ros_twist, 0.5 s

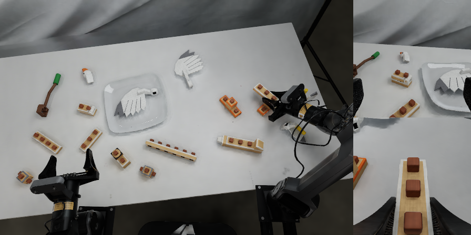R 359 -357 55, 72 51 -47, 58 -82 0, 31. L 180 306 193, 99 4 -16, 4 -100 5, 100. Camera -20 -13 840, 40 1 -92, -11 -99 -6

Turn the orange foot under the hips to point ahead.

right_twist: {linear: {x: -0.007, y: 0.005, z: 0.013}, angular: {x: 0.04, y: -0.02, z: 0.04}}
right_gripper: {position: 0.056}
left_twist: {linear: {x: 0.000, y: 0.000, z: 0.000}, angular: {x: 0.00, y: 0.00, z: 0.00}}
left_gripper: {position: 0.100}
